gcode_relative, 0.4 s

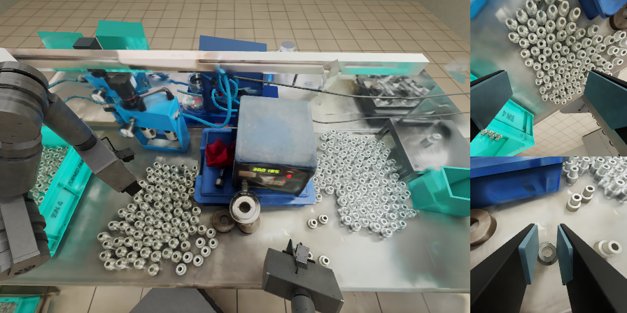R 578 -28 64, 63 28 -72, 41 -91 1, 19. L 388 400 192, 0 -3 -100, -1 -100 3, 82. Camera 416 55 642, 40 35 -85, 67 -74 1

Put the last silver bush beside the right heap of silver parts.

T1 G91 G1 X1.6 Y1.0 Z-17.2 A0.0 B0.3 C-0.2 S0.0
